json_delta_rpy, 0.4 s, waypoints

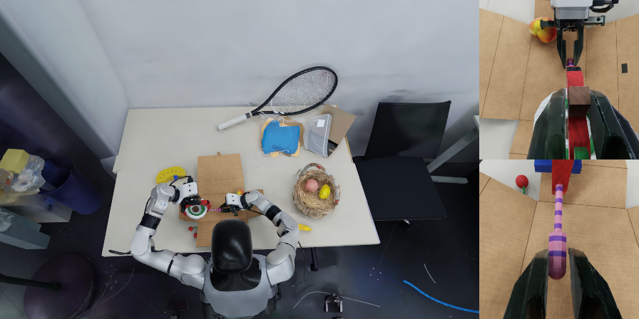R 287 55 47, -8 89 -45, 100 9 -1, 13. L 280 135 183, 8 -69 -72, -99 -11 0, 14. Camera -118 -13 1174, 50 -2 -86, -5 -100 -1

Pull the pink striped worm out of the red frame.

{"right": {"position": {"x": 3.0, "y": -20.2, "z": -6.0}, "rotation": {"roll": -0.6, "pitch": -0.2, "yaw": -0.1}, "grip": 0.11}, "left": {"position": {"x": 0.5, "y": 0.9, "z": -0.2}, "rotation": {"roll": 0.0, "pitch": 0.1, "yaw": 0.0}, "grip": 0.00}}
